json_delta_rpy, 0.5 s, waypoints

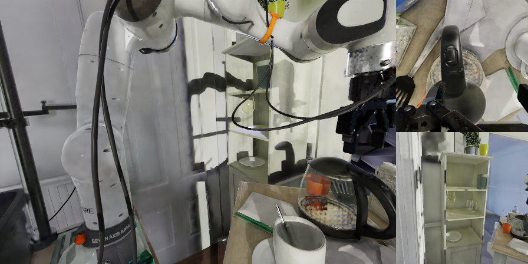R 510 -360 258, 0 0 -100, -96 28 0, 85. Camera 5 -453 391, 52 83 -19, 84 -54 -6

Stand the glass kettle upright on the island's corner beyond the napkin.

{"arm": {"position": {"x": 31.6, "y": -39.5, "z": -48.0}, "rotation": {"roll": -0.2, "pitch": 0.4, "yaw": 2.2}}}
